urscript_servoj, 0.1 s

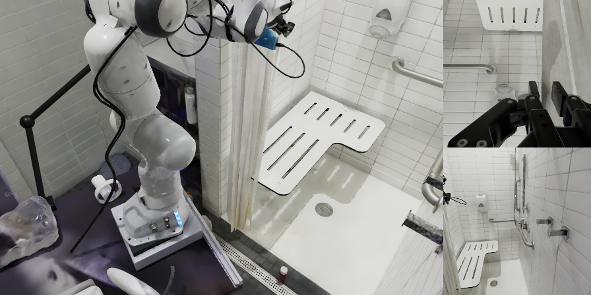R joints 18 -11 3 -141 -8 175 8, 574 229 822, 67 24 -70, -34 94 0, 18. Camera -172 -637 1370, 36 62 -70, 86 -50 0
servoj([0.3090, -0.1956, 0.0550, -2.4574, -0.1412, 3.0621, 0.1378])
rq_move(201)

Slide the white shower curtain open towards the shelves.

servoj([0.3121, -0.1891, 0.0526, -2.4504, -0.1378, 3.0682, 0.1346])
rq_move(237)
